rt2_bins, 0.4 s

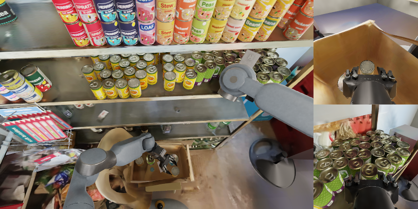R 630 -374 648, 58 -47 -66, -63 -78 0, 53. L 331 -108 108, -43 -55 -72, -79 61 0, 62. Camera 179 15 1193, 51 -3 -86, -6 -100 0

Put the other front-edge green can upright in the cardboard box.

0 104 135 155 128 129 128 148 141 145 209 128 128 128 99
